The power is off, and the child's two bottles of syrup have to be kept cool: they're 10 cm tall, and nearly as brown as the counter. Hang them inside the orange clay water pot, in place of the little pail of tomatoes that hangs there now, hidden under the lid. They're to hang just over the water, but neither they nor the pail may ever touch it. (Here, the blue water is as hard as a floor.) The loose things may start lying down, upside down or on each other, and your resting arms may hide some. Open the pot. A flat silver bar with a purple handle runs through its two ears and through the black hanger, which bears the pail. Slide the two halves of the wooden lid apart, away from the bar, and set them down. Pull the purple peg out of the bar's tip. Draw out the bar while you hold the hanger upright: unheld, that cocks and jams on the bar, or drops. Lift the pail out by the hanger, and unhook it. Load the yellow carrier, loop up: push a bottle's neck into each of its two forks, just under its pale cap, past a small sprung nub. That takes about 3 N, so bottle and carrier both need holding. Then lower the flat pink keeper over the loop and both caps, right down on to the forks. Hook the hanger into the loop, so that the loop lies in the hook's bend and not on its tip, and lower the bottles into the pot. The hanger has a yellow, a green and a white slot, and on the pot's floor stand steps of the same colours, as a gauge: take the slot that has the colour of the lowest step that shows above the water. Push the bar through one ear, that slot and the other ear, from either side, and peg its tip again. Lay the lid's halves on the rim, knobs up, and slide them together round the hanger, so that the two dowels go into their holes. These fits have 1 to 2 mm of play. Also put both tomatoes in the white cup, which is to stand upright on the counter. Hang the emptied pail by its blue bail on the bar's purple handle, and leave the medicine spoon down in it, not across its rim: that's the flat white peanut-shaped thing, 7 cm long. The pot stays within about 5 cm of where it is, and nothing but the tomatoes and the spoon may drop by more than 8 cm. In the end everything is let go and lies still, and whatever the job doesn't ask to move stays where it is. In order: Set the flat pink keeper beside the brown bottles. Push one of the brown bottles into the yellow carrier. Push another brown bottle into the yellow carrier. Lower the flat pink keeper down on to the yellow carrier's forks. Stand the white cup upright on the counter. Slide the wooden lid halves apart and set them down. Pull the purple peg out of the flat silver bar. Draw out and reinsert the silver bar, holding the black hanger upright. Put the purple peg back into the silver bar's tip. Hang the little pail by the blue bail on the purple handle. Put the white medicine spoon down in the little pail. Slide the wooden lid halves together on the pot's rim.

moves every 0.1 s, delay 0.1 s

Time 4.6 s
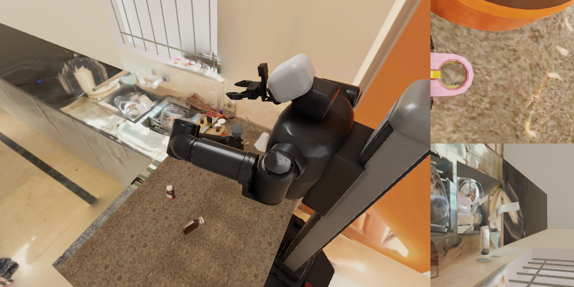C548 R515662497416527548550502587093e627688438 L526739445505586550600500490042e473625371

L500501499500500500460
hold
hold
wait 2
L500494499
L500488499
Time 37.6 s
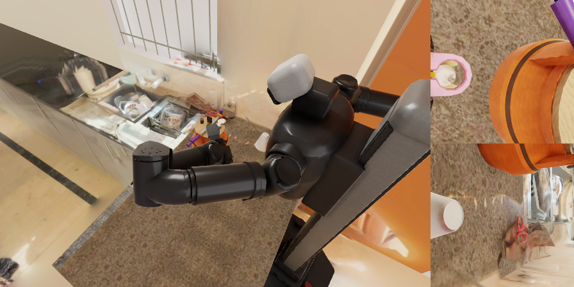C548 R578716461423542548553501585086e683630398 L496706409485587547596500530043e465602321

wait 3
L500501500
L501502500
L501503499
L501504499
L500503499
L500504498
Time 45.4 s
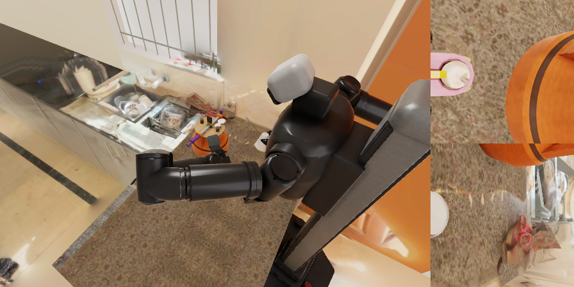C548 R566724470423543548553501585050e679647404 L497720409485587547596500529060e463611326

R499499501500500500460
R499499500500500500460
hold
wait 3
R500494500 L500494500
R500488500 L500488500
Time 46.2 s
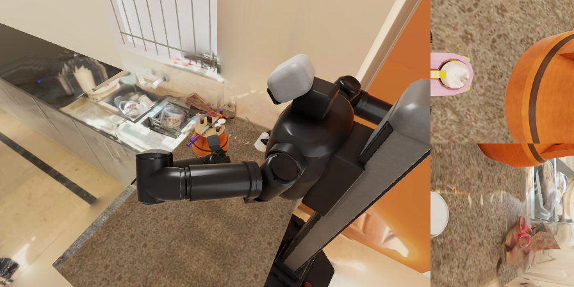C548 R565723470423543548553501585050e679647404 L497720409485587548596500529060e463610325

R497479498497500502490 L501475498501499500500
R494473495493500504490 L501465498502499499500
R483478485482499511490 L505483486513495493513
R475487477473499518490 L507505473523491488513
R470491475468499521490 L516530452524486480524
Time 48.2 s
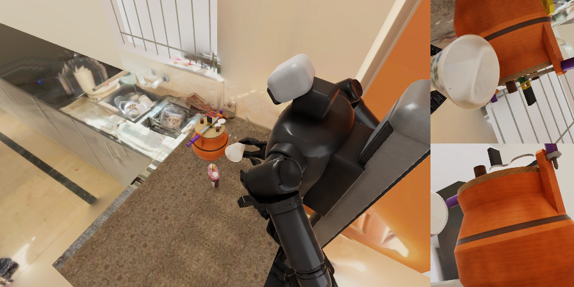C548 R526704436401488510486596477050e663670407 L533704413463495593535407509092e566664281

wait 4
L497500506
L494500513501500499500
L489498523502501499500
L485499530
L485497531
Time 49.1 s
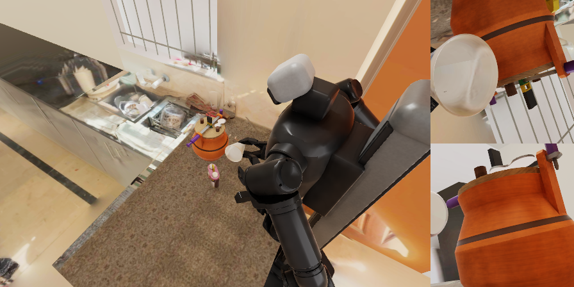C548 R526704436401488510486596477050e663670407 L530704420463494593534406508092e565668285

L487497529501500500500
L491498524
L493498519e489513512
L497499510500500499460e490508506
L501499503501501500460
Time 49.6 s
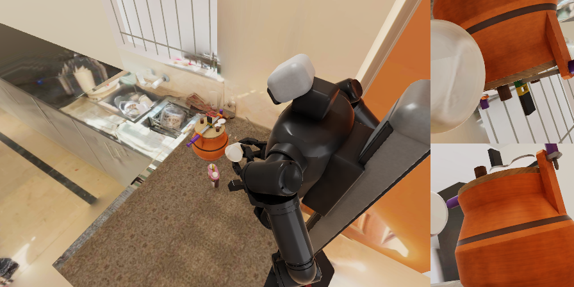C548 R526704436401488510486596477050e663670407 L524703432463494593533406507090e562676293

L502501500500501500460
L501502499500500500460
L501502499500500500460
L501502499499500500460
hold
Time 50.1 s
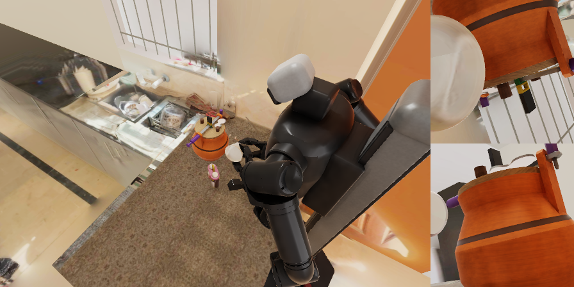C548 R526704436401488510486596477050e663670407 L525702432463493593533406506075e561677293

hold
hold
hold
hold
R500500500500500500525
R500500500500500500525
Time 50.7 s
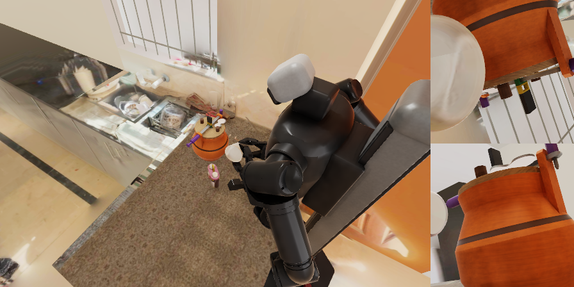C548 R526704436401488510486596477050e663670407 L525703432463493593533406507075e561676293

R500500500500500500522
R500500500500500500510 L499497501
L499497501
L499497501
L499497501
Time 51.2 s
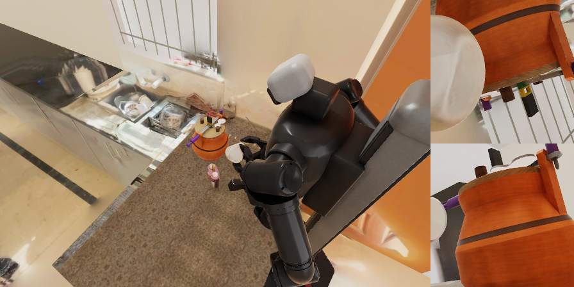C548 R526704436401488510486596477073e663670407 L525704432463494593533406507075e561676293

L499498501
hold
hold
L497498494
L493497489
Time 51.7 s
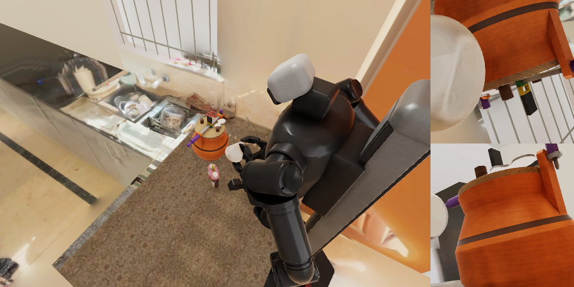C548 R526704436401488510486596477073e663670408 L525703432463494593533406507075e560676292

R502501503 L487497476499502502490
R504502507 L483496467498504505490
R505503509e504498512 L489502464493511515490
R505504509e504498512 L498508465489517523490
R496491496506496502500 L500514463486522529490
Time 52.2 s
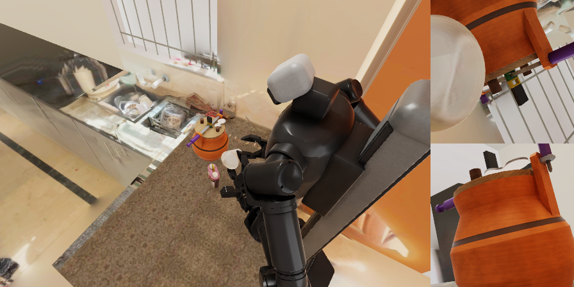C548 R528704439401488510486596477073e663671410 L520702419475495597547412508075e548668280

R487478486513492504500 L501516461485525532490
R470464472521488506500 L498519461485526534490e439456478
R458459462527486507500 L497520463485526533490e443455487
R449458462528484508495 L493522465485525532490
R446463467527483508495 L492523467485526532490
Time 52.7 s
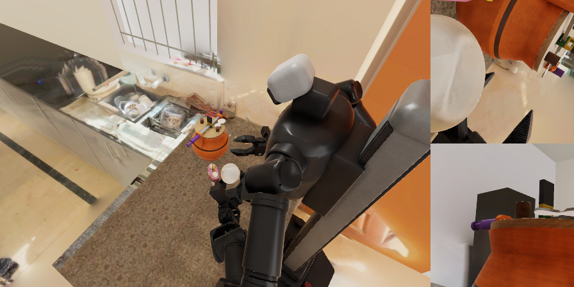C548 R515691426403481486480598507073e657676419 L521711400516519597588453494075e517648268

R445466472527480508494 L492524468486526531490
R446469474527477508500 L493523470487525530490
R452472479527475508500e421512561 L496518477489519523490e482475506
R456473480527474507500e414498562 L497512485492514516490e505493495
R463473486528473506500 L495512493496507509490
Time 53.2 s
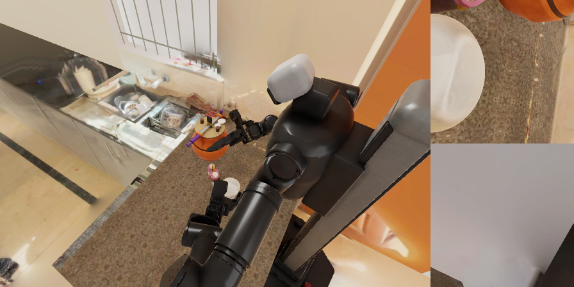C548 R491677409422487439458583537067e625684444 L518722385535553577592495462075e494629273

R470475489528472505500 L496514498499503505490
R478479497528473502494 L500517497
R484482500528473501494 L501517497
R489484507529475500493 L501511497499501500518
R493487510529477498500 L503507495498502500518
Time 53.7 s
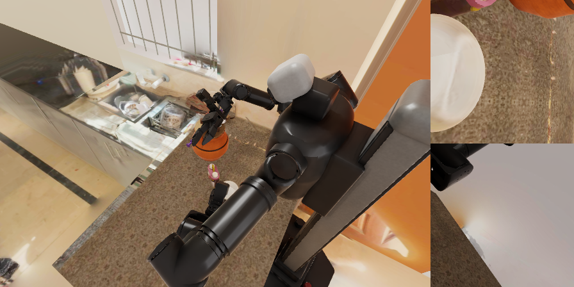C548 R481669405462522410433560543062e585662471 L516728385534556575591501458076e483626281

R498488516530477498500 L502503497499500500516
R501490520532478498500 L500501499499500500508
R505491527534478499500
R508492531535477500500
R511494538536475500494 L497497495
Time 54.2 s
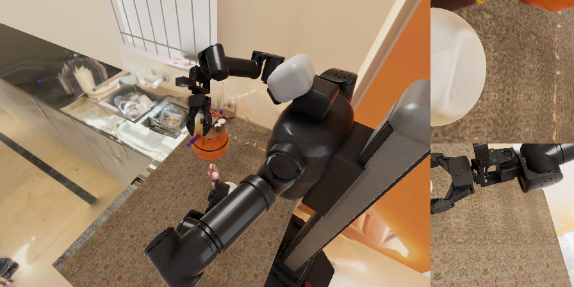C548 R483664415500569428416539538059e562624476 L517729384535557574590500457093e483625282

R513494541537473500494 L495494491
R512494546536473501493 L485481487502497500500e565509454
R512493547533471502500 L482473477
R509494546528470503500e506460493 L480464479500496501500
R506494542524470503500e510464495 L484454488500497502500
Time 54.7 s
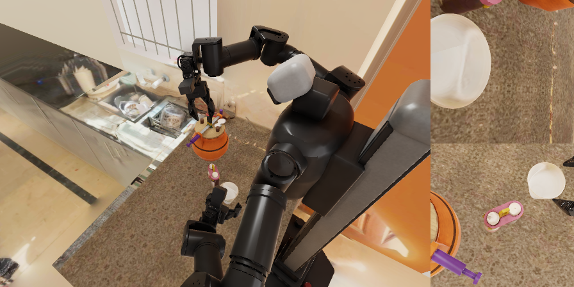C548 R490661437519597487402520507052e558599470 L515722375537557573590498456093e506628265

R500495540518470505500 L489457516502493501491
R496498534512469507500 L490466539502489501491
R492503528506469508494 L496469552503489501483
R489506523503468509494e519498515 L497469558503489501487
R490515523500469509494e519504518 L500471558503489500482
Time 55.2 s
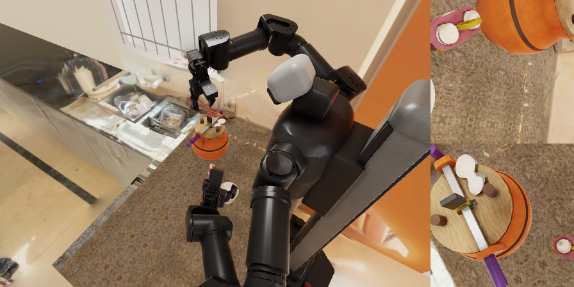C548 R488660454503598519412511454049e565591474 L508704389521556580597500474080e511626264

R493520526499469509500 L501471558503489500487
R498529523497476506500 L501472556502489500483
R503535520497484503500 L501473555502491501488
R503528510499492501500 L501475555502492501483
R502519503 L501480553500491501487
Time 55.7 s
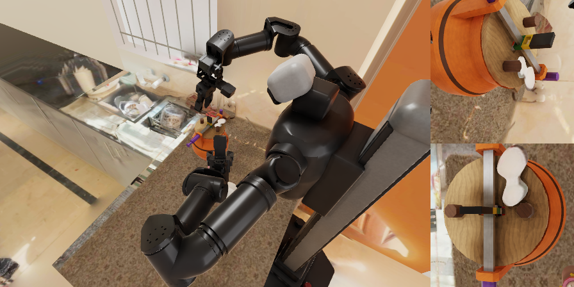C548 R485672465483598514440501420045e572596481 L505689418500551586600499500056e478620289

R500508498 L503480549501492501485
R500504498 L504479545502493501490
R500502499 L503485531501495501491
R500502499 L504489521501498501495
R500502499 L501495510
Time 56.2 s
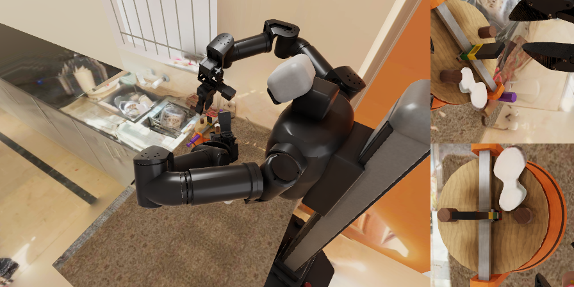C548 R485675465483598514441501420045e572598482 L504681439486551585599500516038e463609324

R500501499 L501498504
hold
hold
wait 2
R498508501499500500495 L499504506
R497515502499500500495 L498509512
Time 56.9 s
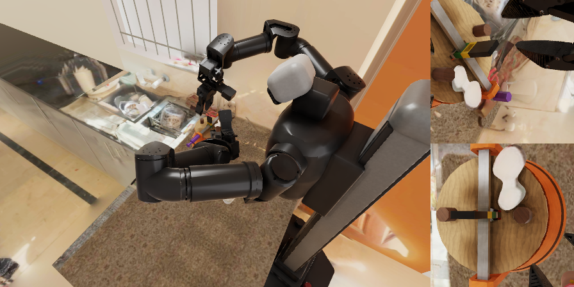C548 R485676465483598513441501419044e572599482 L504680441486550585599500516037e463609328

R497528504500501499491 L498517522500501500495
R496537503500501499493 L497523529500501500495
R497533503500501499493 L497521524500500500495
R498523502 L499516517
R498510501500500500465 L500507509500500500468
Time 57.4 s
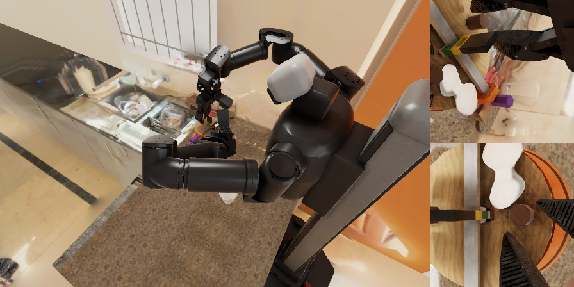C548 R483689467484598513440500420034e570605482 L502689451486550585599500516032e463613339

R499504500500500500467 L501502503500500500469
R499500501501500500477 L501500500500500500479
R499500501501500500483 L500500500500500500484
R500500500500500500483 L500500500500500500483
R500500500500500500483 L500500500500500500483
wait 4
R496500503 L505500496
R493499506 L509500493
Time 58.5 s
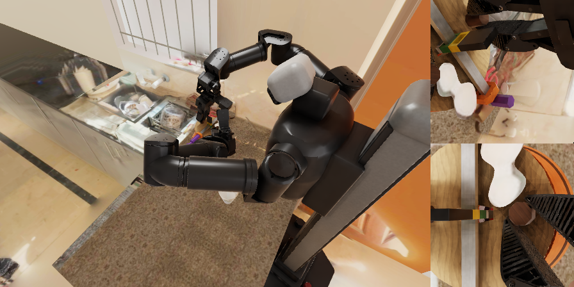C548 R483691467484598513440501420018e569606481 L502690453486550585599500516018e463615341

R489499509 L515500489
R486499510 L517500487
R487495509 L514490486500502499490
R489490508 L509479486500503499490
R492487505 L494474475500507500490
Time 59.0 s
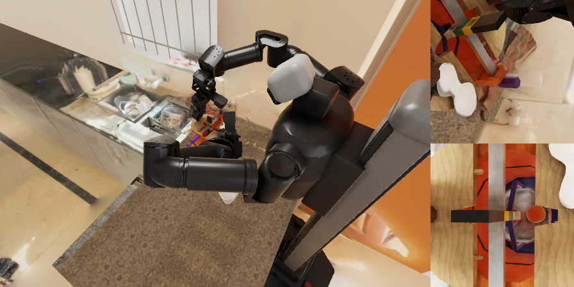C548 R478690471484598513440501420018e564606478 L509687447487550586599500515018e463615336

R494485503 L485474464500513500490
R500473504499500496490 L475475458501512501490
R505461506498500492490 L474474459501511501490e531508399
R504450507499501493490e485492484 L475479460501511500490
R506448504499501494490e487491485 L474480463502510500490
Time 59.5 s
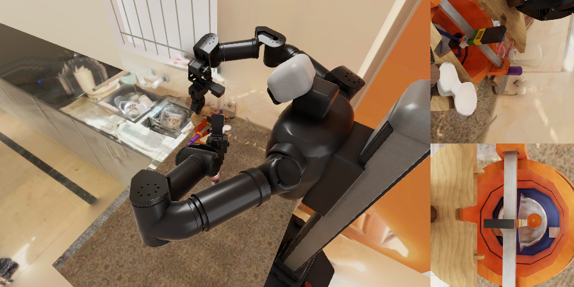C548 R479678473493599512441505420018e560602473 L504677428509552585599500489018e472611299

R508447495499503496490 L475490464502509500490
R511446495502505497490 L476495465503508500490
R522451491503509497490 L476506466502507499490
R530458488503513496490 L476513466501506499490
R541470481502516495490e537455509 L478524466500505499490
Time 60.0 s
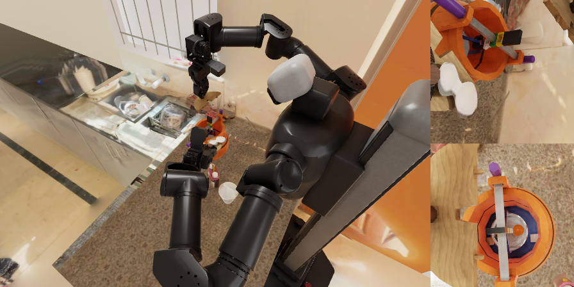C548 R487653470503599513432512428018e563592472 L494676409527550582595501469018e494632273

R547480475501519496490e542453505 L479529466500505500490
R552495474502521498490 L481534465500505499490
R551508469502523500490 L481536465500505498490
R550526470503521501490 L482538465499505498490
R547537474504520503490 L481538465499505499490
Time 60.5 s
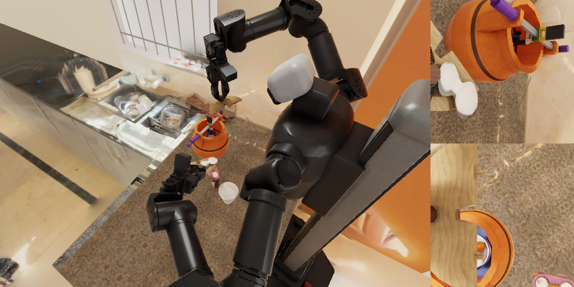C548 R510651456511599511409515461018e582574475 L484690391536550579591501458018e504637268

R544550482505518504490 L482538465499505499490
R540558488506516505490 L482537465499506499490
R537565495505513506490 L481537465499506499490e489508509
R535569499505511506490e487529516 L481537465499506500490e487511512
R535570501503509504490e483542520 L481536466499506500490
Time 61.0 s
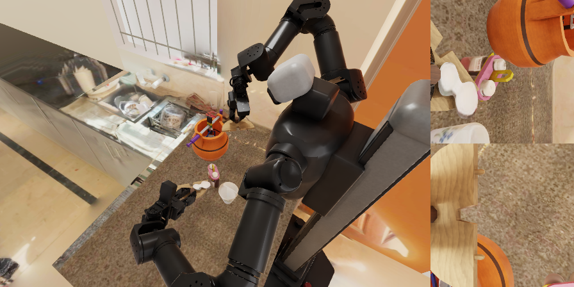C548 R528679451503598518400504494018e587573477 L475708374545550574585501447018e501639271

R534570498500506503490 L481537466499506500490
R533566503500506502490 L481537467499506500490
R534563505500505499490 L482536469500505499490
R528558509499503498490 L485528478501503499490
R522554514 L488521487501502500490
